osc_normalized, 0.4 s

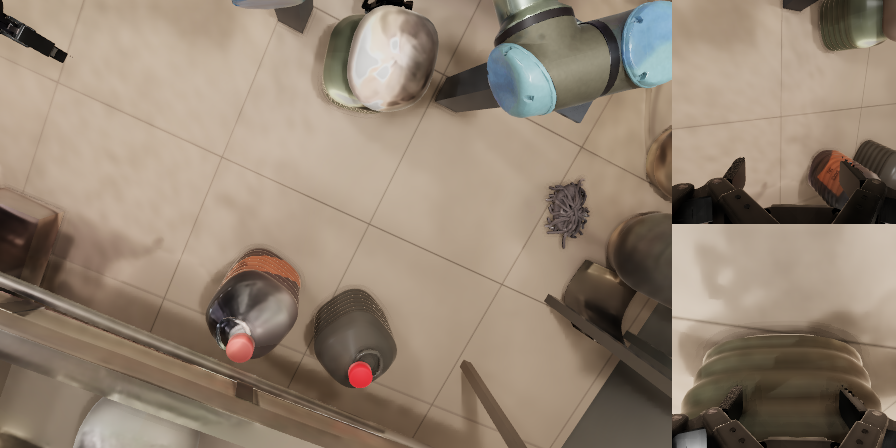R 65 34 112, -59 -9 -80, 16 -99 -1, 87. L -402 621 637, -18 -41 -89, 1 -91 42, 87. Camera -314 85 1531, -18 -14 -97, 43 -90 5

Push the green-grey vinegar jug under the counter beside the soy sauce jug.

[-0.070, 0.012, 0.012, -0.015, 0.039, 0.032, -1.00, 0.000, 0.000, 0.000, 0.000, 0.000, 0.000, -0.99]
